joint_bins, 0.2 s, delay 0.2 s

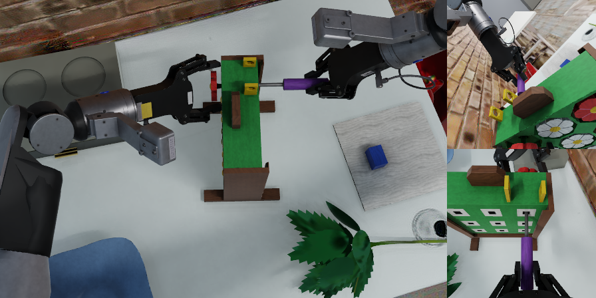R joints 66 67 -75 -88 38 21 60, 458 -221 177, 16 60 -79, 97 -26 0, 17. L joints -36 17 36 -68 10 -31 -57, 497 -66 173, 13 -93 -35, -68 17 -71, 64. Camera 157 14 980, 28 -8 -96, -28 -96 0

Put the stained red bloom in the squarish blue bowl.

127 128 128 128 128 127 127 0 128 128 128 128 128 128 128 122
